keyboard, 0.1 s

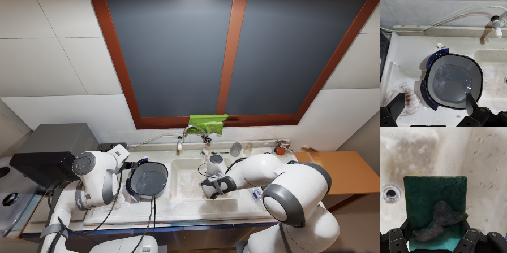R 132 1071 440, 0 100 -8, 26 -8 -96, 71. L -328 730 429, -3 87 49, 100 0 6, 88. Camera 1134, 0 72 70, 100 0 0

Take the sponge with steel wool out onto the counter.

R> a5 f2 s11 e1 x40
